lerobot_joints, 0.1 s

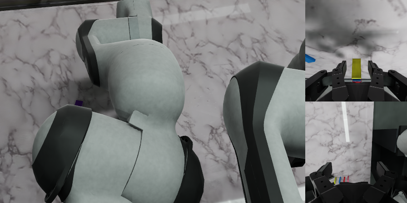R joints -28 -45 24 -154 18 109 29, 318 -223 302, -3 2 -100, -100 2 3, 85. L joints -43 53 30 -88 -33 87 -46, 457 2 30, -71 1 -71, -1 -100 -1, 43. Camera 111 25 945, 42 -5 -91, -12 -99 0
{"right_j1.pos": -28.2, "right_j2.pos": -45.0, "right_j3.pos": 23.9, "right_j4.pos": -154.2, "right_j5.pos": 18.3, "right_j6.pos": 108.6, "right_j7.pos": 28.9, "right_grip.pos": 100, "left_j1.pos": -43.5, "left_j2.pos": 53.0, "left_j3.pos": 30.3, "left_j4.pos": -87.9, "left_j5.pos": -32.8, "left_j6.pos": 86.9, "left_j7.pos": -45.6, "left_grip.pos": 51}

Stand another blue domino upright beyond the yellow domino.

{"right_j1.pos": -28.2, "right_j2.pos": -45.0, "right_j3.pos": 23.9, "right_j4.pos": -154.2, "right_j5.pos": 18.3, "right_j6.pos": 108.6, "right_j7.pos": 28.9, "right_grip.pos": 100, "left_j1.pos": -43.7, "left_j2.pos": 51.6, "left_j3.pos": 30.6, "left_j4.pos": -89.0, "left_j5.pos": -32.5, "left_j6.pos": 86.6, "left_j7.pos": -45.1, "left_grip.pos": 98}
